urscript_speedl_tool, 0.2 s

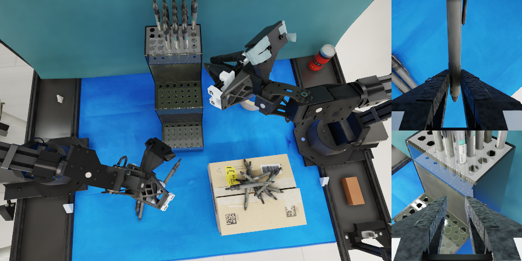R 35 409 279, -71 31 64, 69 9 72, 17. L -106 651 17, 30 95 -6, 78 -28 -56, 9. Camera 779, 0 96 29, 100 0 0

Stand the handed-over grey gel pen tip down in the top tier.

speedl(in_tool([-0.020, -0.058, -0.054, 0.01, 0.10, 0.09]), a=5) # right
rq_move(173) # right
speedl(in_tool([0.094, 0.034, -0.099, -0.35, 0.27, 0.57]), a=5) # left
rq_move(255) # left
